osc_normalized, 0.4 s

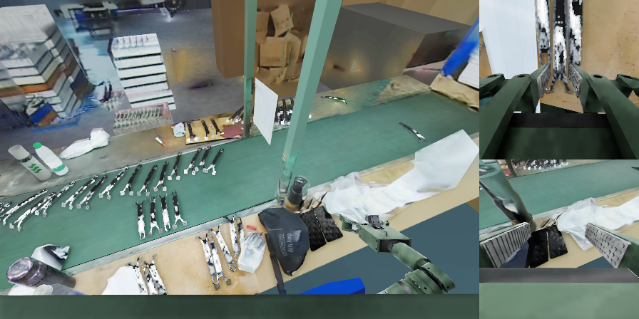R 491 -426 215, 75 -1 -66, -2 -100 0, 85. L 240 301 41, 22 14 -97, 57 -82 0, 33. Base. Camera 114 1 938, 68 0 -73, 0 -100 0

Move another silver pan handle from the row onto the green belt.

[0.000, 0.000, 0.000, 0.000, 0.000, 0.000, -1.00, -0.001, 0.001, -0.070, 0.000, 0.000, 0.000, 0.17, 0.000, 0.000, 0.000]
